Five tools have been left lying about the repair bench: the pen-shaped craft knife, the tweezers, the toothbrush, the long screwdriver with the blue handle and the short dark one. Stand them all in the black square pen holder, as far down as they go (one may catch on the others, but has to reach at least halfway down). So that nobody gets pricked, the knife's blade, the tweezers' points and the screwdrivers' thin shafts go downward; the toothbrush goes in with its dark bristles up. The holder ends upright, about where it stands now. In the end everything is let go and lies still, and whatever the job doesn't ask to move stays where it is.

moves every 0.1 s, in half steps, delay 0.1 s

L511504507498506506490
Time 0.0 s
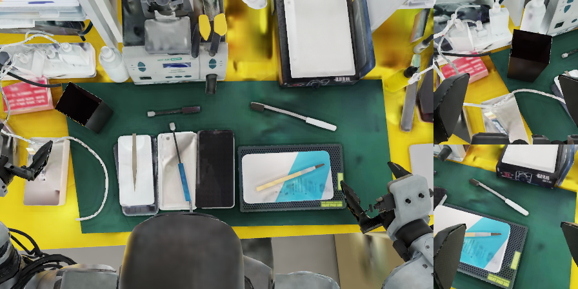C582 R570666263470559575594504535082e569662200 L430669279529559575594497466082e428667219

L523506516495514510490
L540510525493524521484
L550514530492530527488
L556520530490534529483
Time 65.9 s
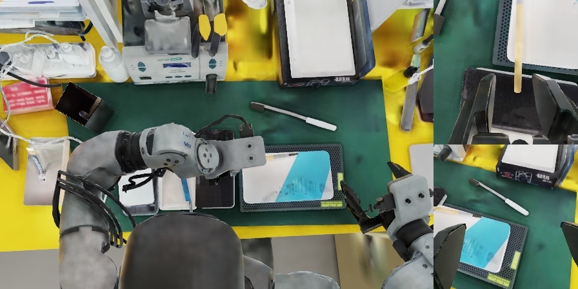C582 R570666263470559575594504535082e569662200 L519695271546588507513501401033e460657265

L512484505502498494500
L514484505502500494500
L514484505502500494500e500486506
L512484505502500494500
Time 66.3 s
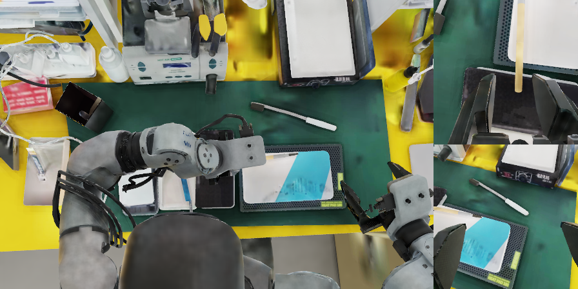C582 R570666263470559575594504535082e569662200 L519695271546589508513502401033e460657266

L514484505502498494500
L512484503500498494500
L512484505500500494500
L514484505501500492500
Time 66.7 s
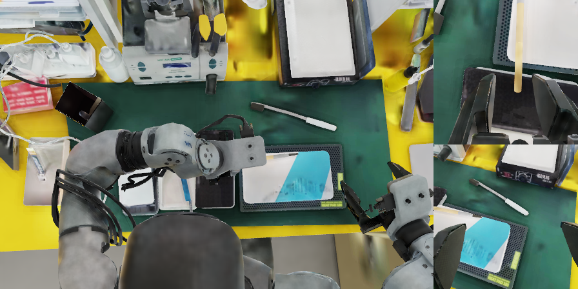C582 R570666263470559575594504535082e569662200 L519695271546589507513501401033e460656266

L513484507502498494500
L513482509504498494500
L513484507502498494500
L512484505502500494500
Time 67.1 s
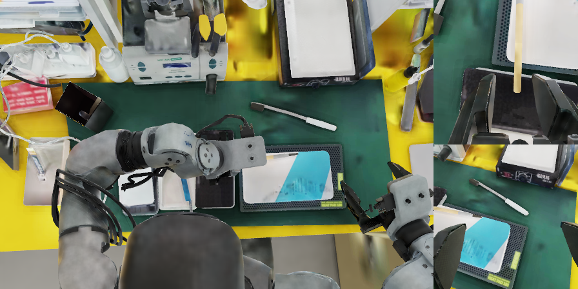C582 R570666263470559575594504535082e569662200 L519695271546589507513501401033e460656266

L512484505502498494500
L513484507502498494500
L512484505502500494500
L512484505501500492500
L513484507502500494500
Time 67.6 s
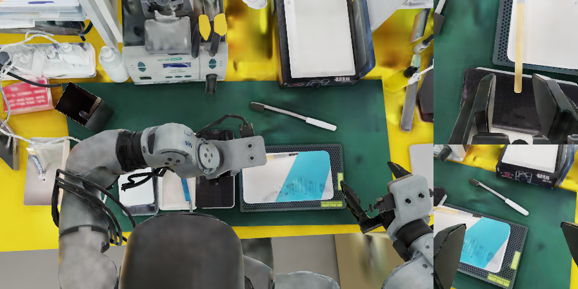C582 R570666263470559575594504535082e569662200 L519695271546589507513501401033e460656266

L513484507502498494500
L513484509502498494500
L513484507504498494500
L513482507504498494500
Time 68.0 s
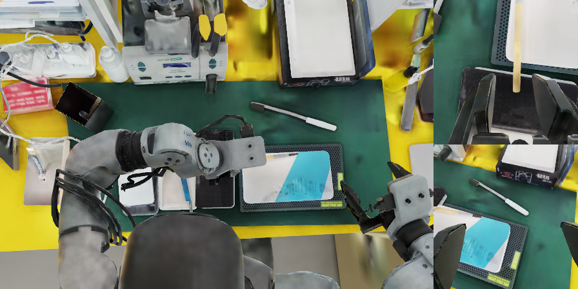C582 R570666263470559575594504535082e569662200 L519695271546589506513501401033e460656266

L513482507504498494500
L514484503499500492500
L514484505501500492500
L514482505501500492500
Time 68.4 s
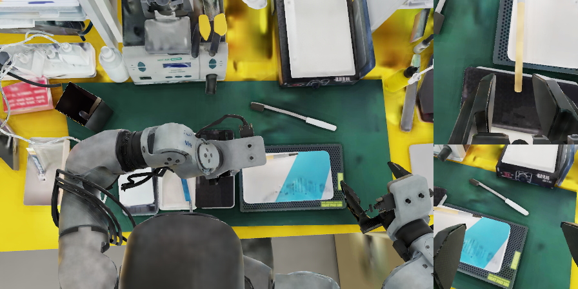C582 R570666263470559575594504535082e569662200 L519695271546589507513501401033e460656266

L515482507504498494500
L513484507502498494500
L513484507502498494500
L514482505501500492500
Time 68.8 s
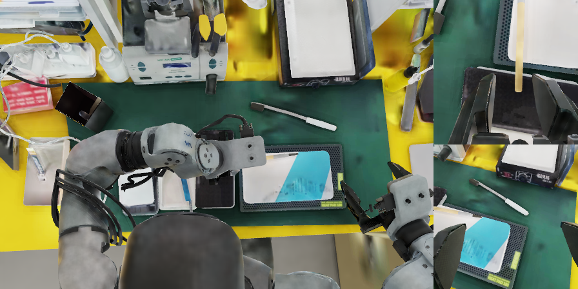C582 R570666263470559575594504535082e569662200 L518695271545589508513502401033e460656266

L515482507501498492500
L512494501501500492494
L512504497501500492494
L512508497504500494500
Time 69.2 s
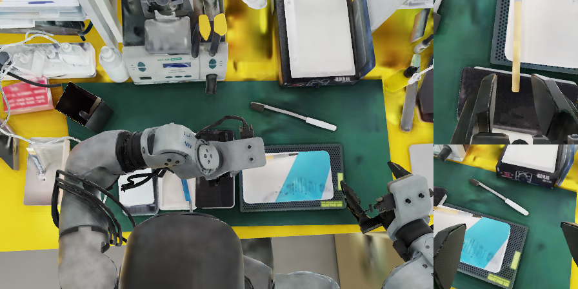C582 R570666263470559575594504535082e569662200 L519696270546589506513501401029e460657266

L512506503504498494500e492488505
L513502507504498494500e492482507
L513500507502498494500
L516496503499500492500
